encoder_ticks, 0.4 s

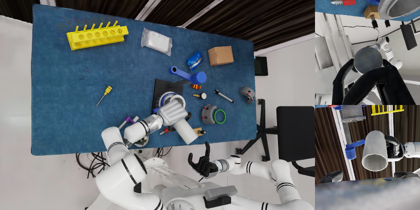R joints 22 -107 2 -61 -156 88 -108, 217 -35 201, 91 40 7, -40 90 14, 87, tips -16 78 137, -27 151 147, -26 72 85, -38 80 64, -56 81 57. L joints -61 -81 15 -77 101 73 -42, 320 44 177, -64 -67 -39, 60 -74 30, 55, tips 27 89 121, 48 140 139, 41 79 83, 54 82 67, 68 86 54. Camera 345 507 967, 6 -42 -91, -1 -91 42
2295,825,2068,1358,271,3052,822,87,-16,78,137,-27,151,147,-26,72,85,-38,80,64,-56,81,57,1359,1131,2213,1172,3203,2875,1572,55,27,89,121,48,140,139,41,79,83,54,82,67,68,86,54

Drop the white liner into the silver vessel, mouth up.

2296,825,2067,1358,271,3053,823,93,-16,78,137,-27,150,147,-26,72,85,-38,80,64,-56,81,57,1355,1062,2200,1262,3209,2905,1497,10,27,89,121,48,139,139,41,79,83,54,82,67,68,86,54
